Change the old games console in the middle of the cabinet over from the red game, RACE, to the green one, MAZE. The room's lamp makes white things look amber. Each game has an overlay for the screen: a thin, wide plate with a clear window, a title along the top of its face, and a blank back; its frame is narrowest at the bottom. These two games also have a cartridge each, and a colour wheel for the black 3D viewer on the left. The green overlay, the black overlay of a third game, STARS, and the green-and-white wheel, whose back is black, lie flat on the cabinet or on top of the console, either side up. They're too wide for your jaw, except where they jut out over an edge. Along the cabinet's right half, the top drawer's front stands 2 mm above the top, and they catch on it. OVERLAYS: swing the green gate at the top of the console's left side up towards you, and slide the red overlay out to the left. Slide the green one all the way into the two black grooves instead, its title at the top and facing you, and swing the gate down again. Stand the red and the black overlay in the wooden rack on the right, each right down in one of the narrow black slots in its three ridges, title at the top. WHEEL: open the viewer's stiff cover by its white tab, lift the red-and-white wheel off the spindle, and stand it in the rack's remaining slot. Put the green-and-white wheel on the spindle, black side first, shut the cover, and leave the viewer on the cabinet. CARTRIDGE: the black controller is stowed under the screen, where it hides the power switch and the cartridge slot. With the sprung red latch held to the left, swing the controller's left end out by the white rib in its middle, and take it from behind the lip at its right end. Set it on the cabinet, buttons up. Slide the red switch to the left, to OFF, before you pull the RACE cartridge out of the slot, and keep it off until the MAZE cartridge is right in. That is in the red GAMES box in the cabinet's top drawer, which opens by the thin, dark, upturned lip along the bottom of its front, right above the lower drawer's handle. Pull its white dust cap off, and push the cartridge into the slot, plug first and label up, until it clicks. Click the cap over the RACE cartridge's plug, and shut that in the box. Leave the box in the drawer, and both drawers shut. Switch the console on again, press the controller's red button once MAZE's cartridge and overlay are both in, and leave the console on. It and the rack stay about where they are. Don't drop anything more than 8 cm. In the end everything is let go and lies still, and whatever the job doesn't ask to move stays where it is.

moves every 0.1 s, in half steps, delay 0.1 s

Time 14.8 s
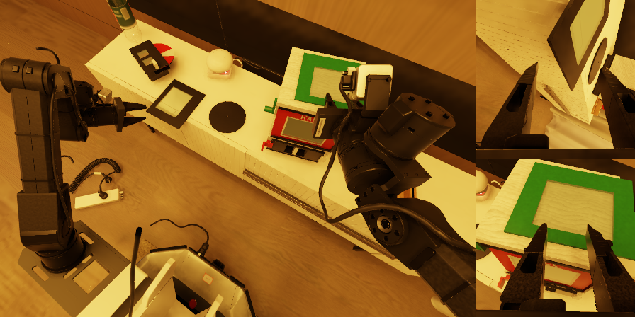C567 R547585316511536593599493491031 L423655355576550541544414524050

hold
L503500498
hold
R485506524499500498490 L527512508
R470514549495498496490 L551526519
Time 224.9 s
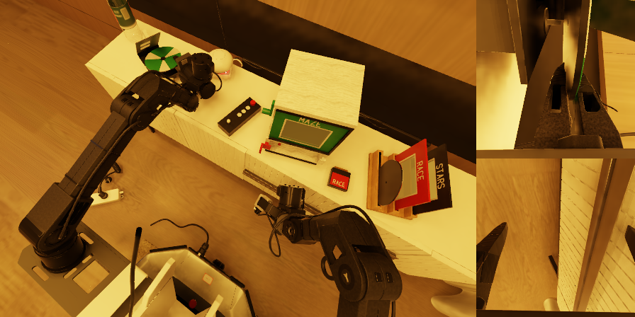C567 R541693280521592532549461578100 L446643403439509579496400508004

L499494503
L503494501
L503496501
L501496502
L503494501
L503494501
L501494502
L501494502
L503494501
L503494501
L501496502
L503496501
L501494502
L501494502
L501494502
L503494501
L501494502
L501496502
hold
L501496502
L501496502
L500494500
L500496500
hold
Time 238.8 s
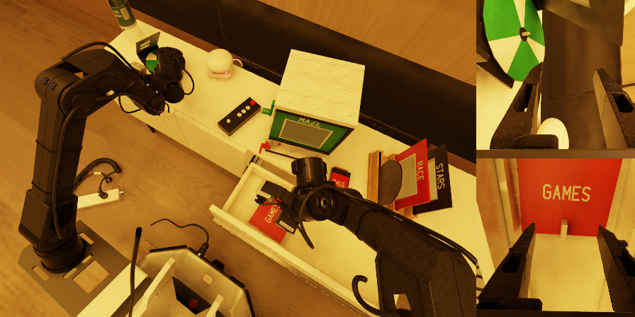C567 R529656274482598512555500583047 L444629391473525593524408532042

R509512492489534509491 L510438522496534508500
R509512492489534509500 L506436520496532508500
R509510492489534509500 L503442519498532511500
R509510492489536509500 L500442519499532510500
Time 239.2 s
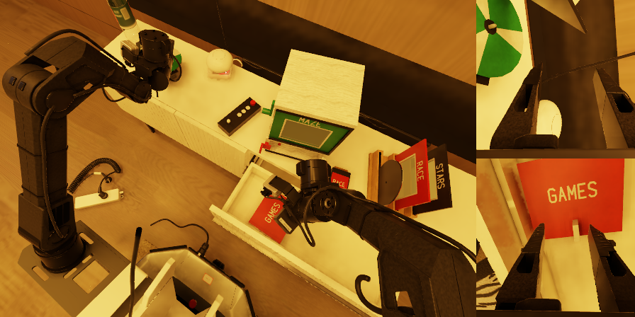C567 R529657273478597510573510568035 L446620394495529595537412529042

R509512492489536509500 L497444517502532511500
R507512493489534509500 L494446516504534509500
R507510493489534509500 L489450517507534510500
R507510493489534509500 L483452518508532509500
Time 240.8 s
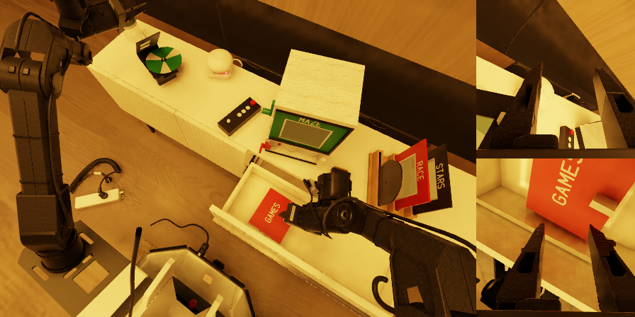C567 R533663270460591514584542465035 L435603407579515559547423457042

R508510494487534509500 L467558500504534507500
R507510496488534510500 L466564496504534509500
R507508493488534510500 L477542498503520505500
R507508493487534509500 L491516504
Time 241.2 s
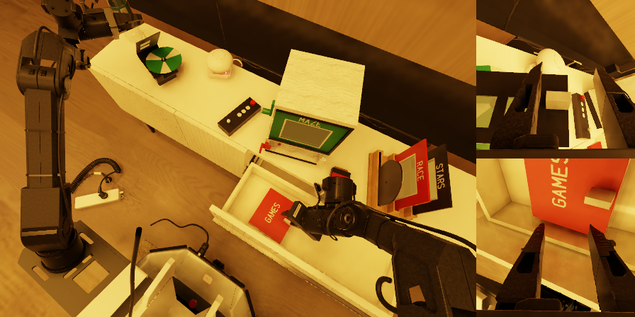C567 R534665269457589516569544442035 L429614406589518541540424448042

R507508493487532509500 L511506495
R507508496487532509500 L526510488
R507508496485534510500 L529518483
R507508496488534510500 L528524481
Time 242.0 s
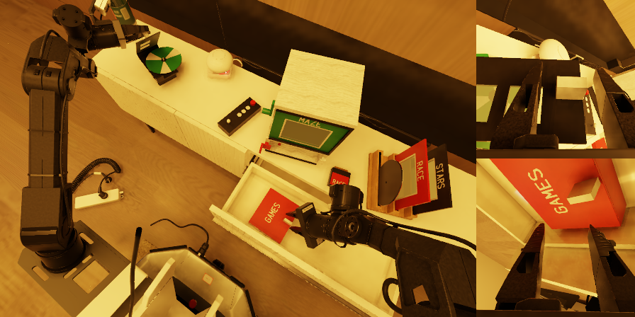C567 R536667268453586522525536410035 L434618403589518541539425447027

R508510494487532509500 L503500501502500499474
R507510496486534512500 L501502502500500500477
R508510494485534510500 L509512492513500508477
R508510494485532510500 L516524480524500518477
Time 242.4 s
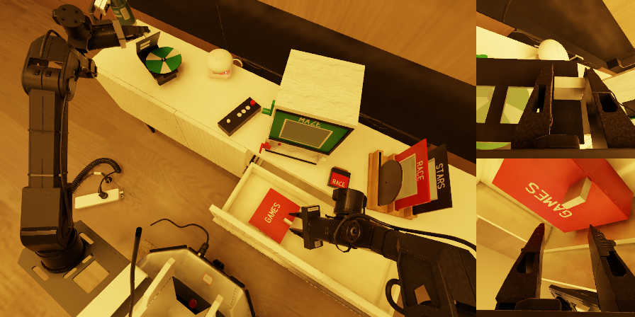C567 R538668268452584525499528404035 L434618403589518541541428444024

R507508496486532512500 L518530476527498518490
R508508494485532510500 L518530476527498518490
R508510494485532510500 L517534479528498520490
R507510496485534510500 L516536480528498520490
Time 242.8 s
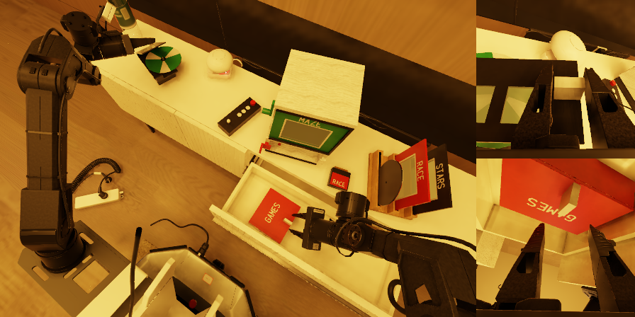C567 R539669268452583528474517405035 L437624398586523546550449431024

R508510494485534510500 L514536481527498518490
R508508494488532510500 L513538484527500518490
R508508494488532510500 L512542485528500520490
R508510494485532510500 L510548486526498521490
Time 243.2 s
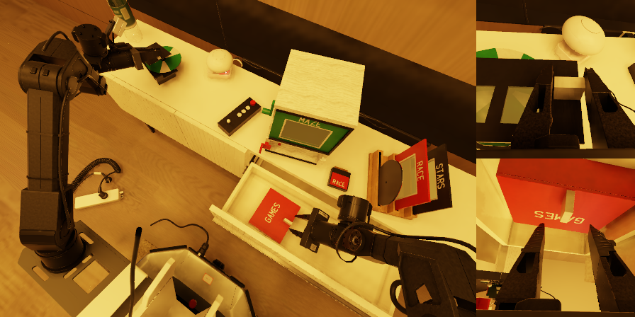C567 R540671267453582532451505413035 L440631395583525551556472422024

R504506495492518506500 L508548490528498520490
R501504497498506501500 L508546490528500520490
L504548492528500520490
L504548495528500520490
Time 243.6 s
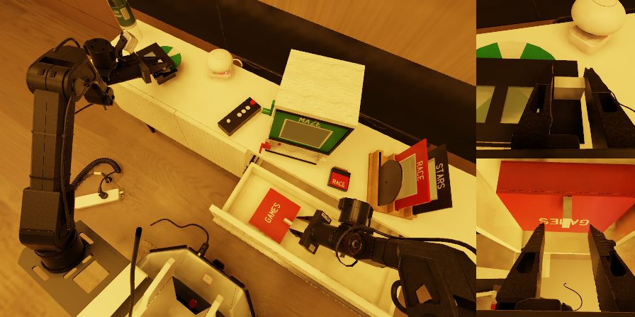C567 R541672267453582533444501417035 L441638393579526556559494419024

L502534496515500512490
L499522498
L497520499497498502521
L497520499497498502521
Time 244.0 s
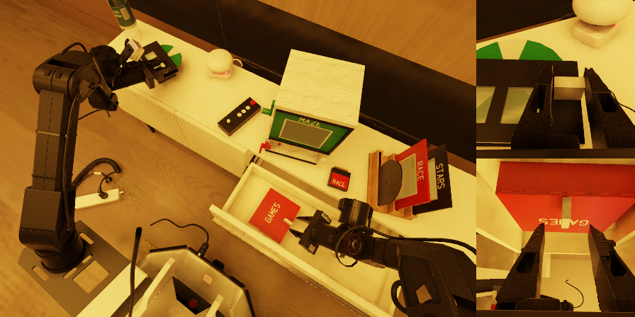C567 R541672267453582533443500418035 L442641393578525558558507419027

L496520498496498501517
L501512497
L502508499
L502506499
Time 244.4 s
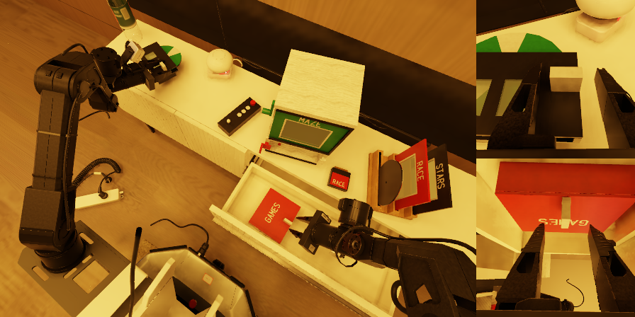C567 R541672267453582532443500418035 L441643393577526558559506420044

L502506499
L490484492
L481466486496502498500
L477456487
L484468494
L488478493499498498500
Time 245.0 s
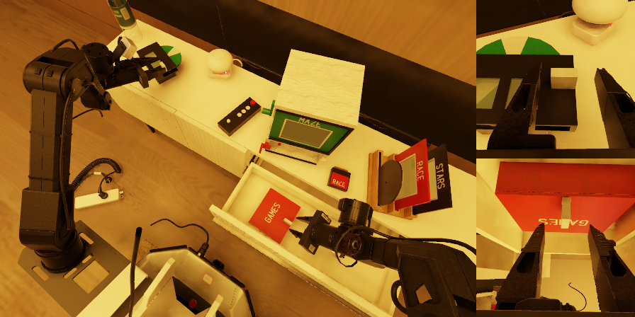C567 R541672267453582532443500418035 L438637390578526557559504419044

L489482491
L488478493499500498500
L491480494
L492484496
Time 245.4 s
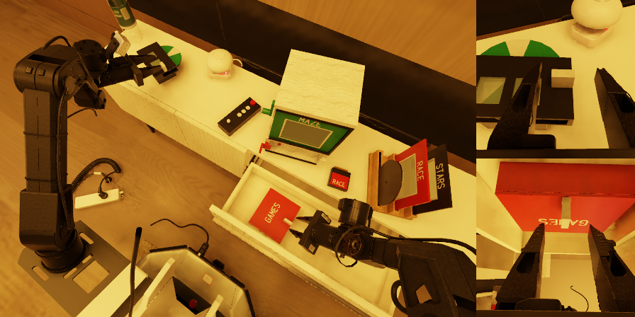C567 R541672267453582532443500418035 L436634389578526557559501419044

L492488496499500498500
L496492498
L495490496
L495488496
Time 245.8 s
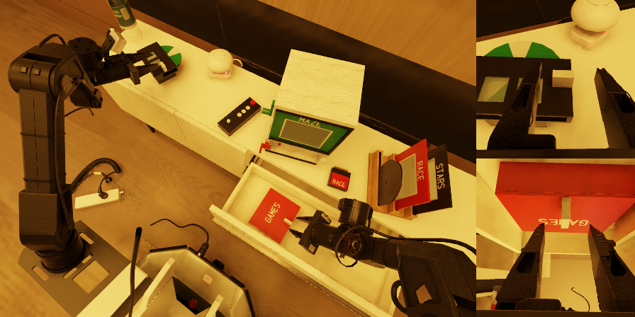C567 R541672267453582532443500418035 L435632388578526557559500419044

L496490498
L497496499
hold
hold
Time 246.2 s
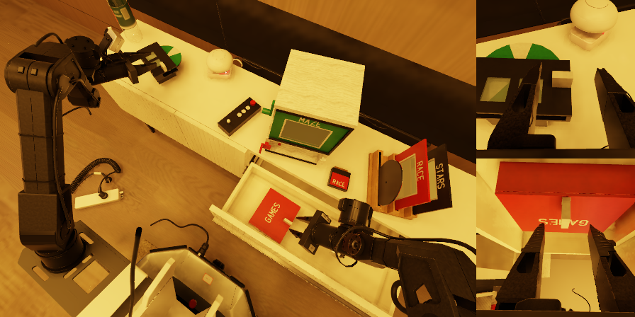C567 R541672267453582532443500418035 L434630388578526557559500419044

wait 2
R491518508
R481534518
R474542515
R473540513
R484524508
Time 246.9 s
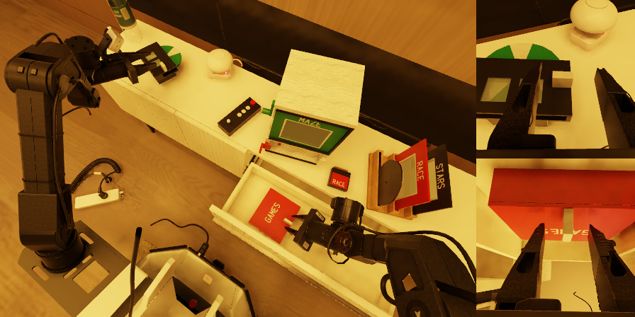C567 R538677269453582533443500418035 L434630388578526557559500419044

R491510504
R498502504499498498495
R499500503500498500495
R498498504500500500494
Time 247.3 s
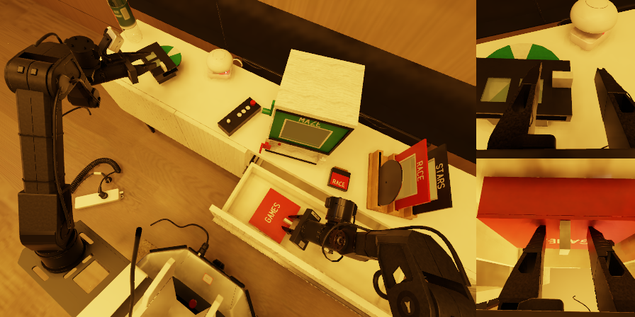C567 R537680269453583532443499418030 L434630388578526557559500419044

R499500503500500500494
R499498503502498499494
R499498503502498499494
R499498503500500500494
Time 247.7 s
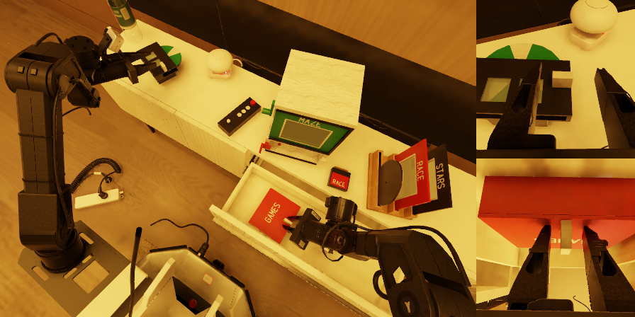C567 R537680269453583532443499418022 L434630388578526557559500419044

R498500501500500500494
R499500503500500500494
R499500503500500500494
R498498504500500500495
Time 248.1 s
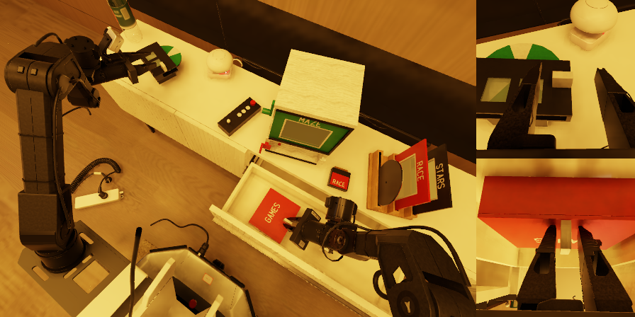C567 R537680269453583532443499418015 L434630388578526557559500419044

R498498504502498499495
R498498504502498499495
R498498501501500502495
R497500499501500502495
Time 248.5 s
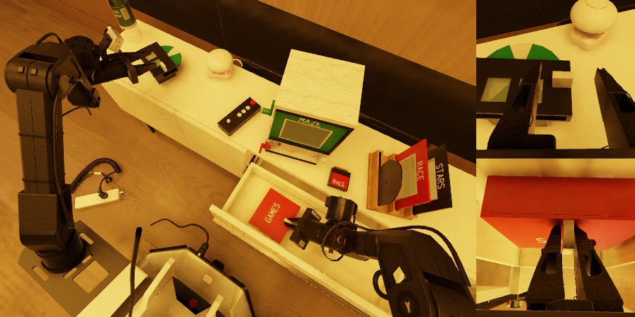C567 R537680270454583532443500418008 L434630388578526557559500419044

R498500501500498500495
R498500501500498500495
R498498501500500500507
hold
R494476506496498493500
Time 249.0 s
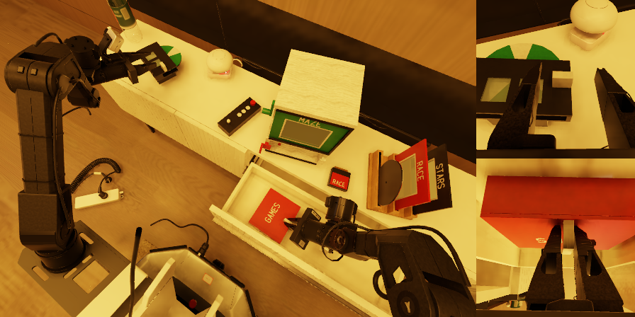C567 R537680270454583532443500418008 L434630388578526557559500419044

R489452509491498487500
R478438514490498485500
R471432522494498487500
R463432531497498488500
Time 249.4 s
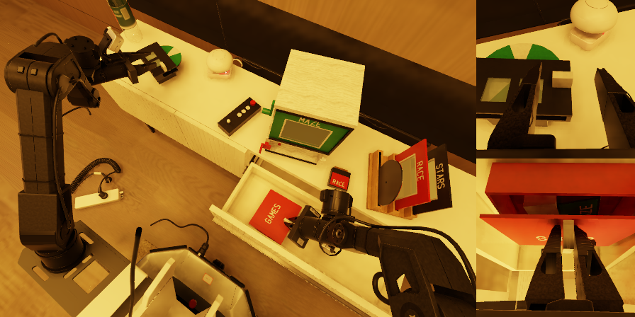C567 R536674269463590524442498418008 L434630388578526557559500419044

R459434536497496488500
R453442538496496486500
R449450539494496487500
R444456542495496489500
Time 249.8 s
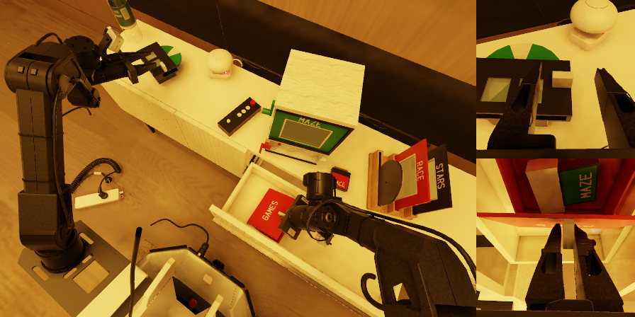C567 R530665273475595516442498419008 L434630388578526557559500419044

R440464544495496489500
R438472544494494487500
R436480545494494487500
R433488544493496490500
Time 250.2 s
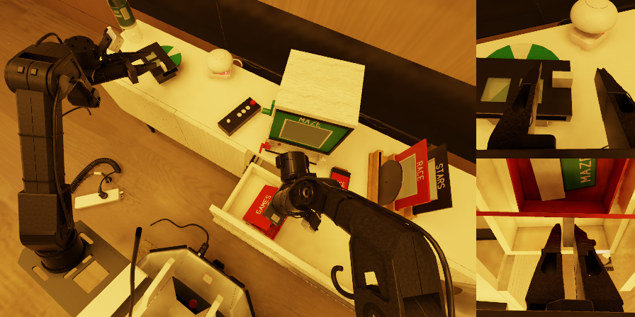C567 R521659280487599508443499418008 L434630388578526557559500419044

R434496541492496488500
R442504536493496490500
R449510529494496492500
R466508518
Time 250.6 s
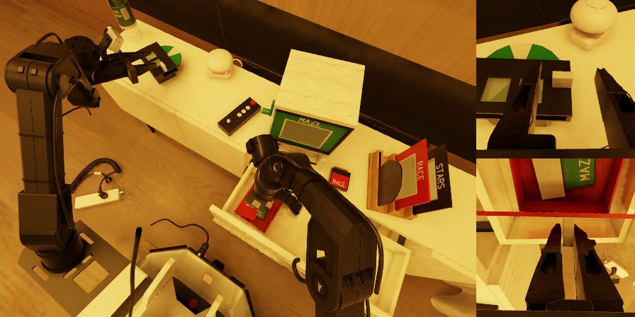C567 R513659287496600502443500418008 L434630388578526557559500419044

R478508507
R488506503501498502527
R491504501501500502527
R493502500501500502516
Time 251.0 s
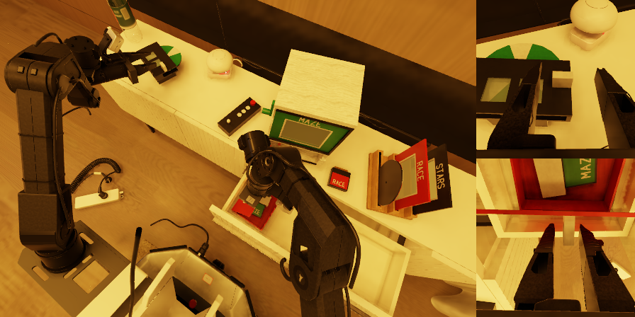C567 R510659288496600503443500418032 L434630388578526557559500419044

R494500499
hold
R497496499
R498496501
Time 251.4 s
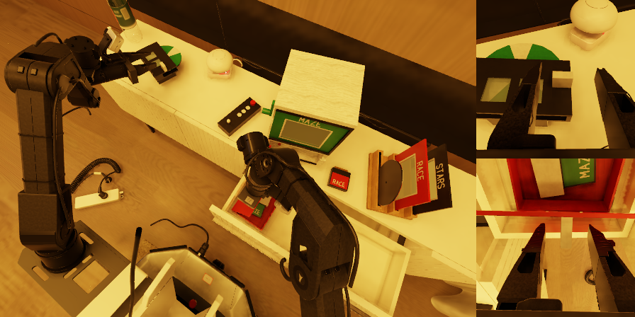C567 R510660288496600503443500418034 L434630388578526557559500419044

R500458500503498505500
R501422497507498510500
R527428487508500509500
R552456473506502506500
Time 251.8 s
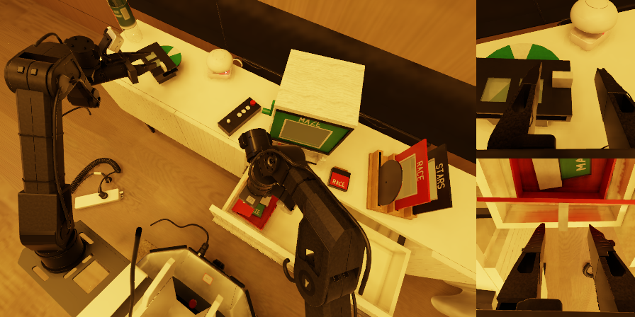C567 R510651287491599506444500417034 L434630388578526557559500419044

R558478469
R564494467
R562504464
R554508466
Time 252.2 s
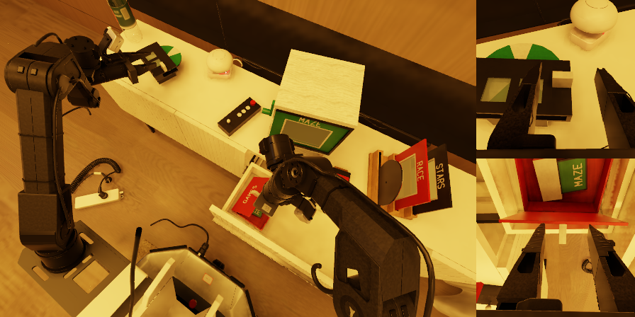C567 R521651280490599506444499417034 L434630388578526557559500419044

R552514470502502499536
R549524472503502501536
R547528469500502500522
R531516482
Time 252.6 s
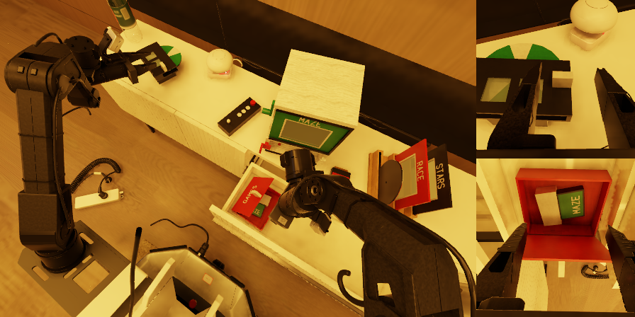C567 R528655275490599507444500417068 L434630388578526557559500419044

R524510486
R521512488
R524514486
R521512488
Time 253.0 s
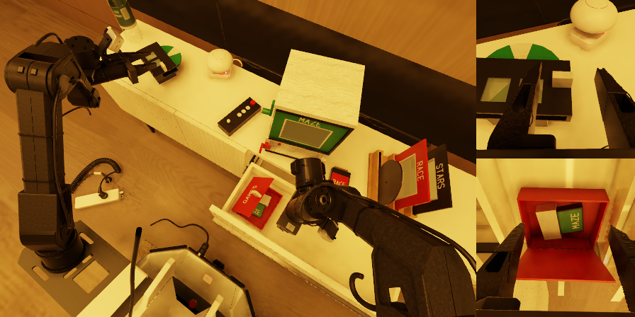C567 R533658272490599507444500417070 L434630388578526557559500419044

R516508492
R514508493
R513508494
R513508491
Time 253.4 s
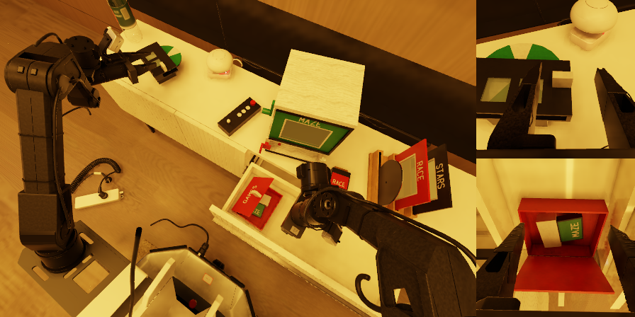C567 R536661270490599507443500418070 L434630388578526557559500419044

R513506491
R509504496
R504500499
hold
